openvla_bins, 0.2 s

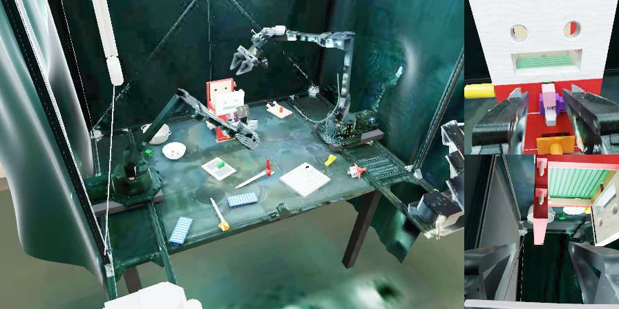R 16 -383 1542, -65 72 23, 39 58 -71, 55. L 2 -159 1485, -37 -58 73, 93 -22 30, 35. Camera 936, 0 -78 -62

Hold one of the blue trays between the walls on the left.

128 142 116 141 108 117 255 128 136 111 120 134 126 168
